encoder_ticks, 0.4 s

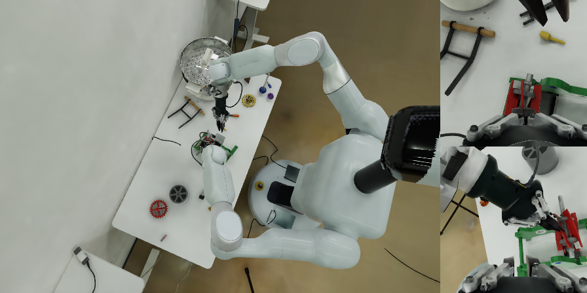R joints 50 65 -120 65 96 -21 -68, 516 -105 245, -24 60 -76, 81 -30 -50, 18. L joints -36 -73 99 -83 -64 26 14, 571 -41 131, 30 -34 -89, -95 2 -32, 2. Camera 390 213 1336, 9 -21 -97, -93 -37 0
2616,2785,677,2786,3143,1810,1271,18,1633,1216,3176,1098,1320,2347,2202,2

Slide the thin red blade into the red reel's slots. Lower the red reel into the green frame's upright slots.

2618,2786,675,2787,3148,1810,1272,18,1639,1207,3184,1108,1313,2337,2196,0
